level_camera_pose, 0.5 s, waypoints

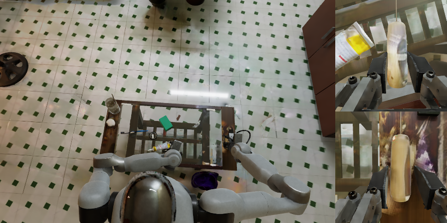R 413 1455 326, 2 94 35, 100 0 -7, 35. L 67 1441 275, 11 94 33, 94 0 -33, 26. Camera 1473, 1 93 36, 100 -1 0
R603864331502594535600500493035 L517860319511594533594500467026

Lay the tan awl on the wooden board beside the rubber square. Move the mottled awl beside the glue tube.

R603864331502594535600500494035 L517864318511594532595500468037
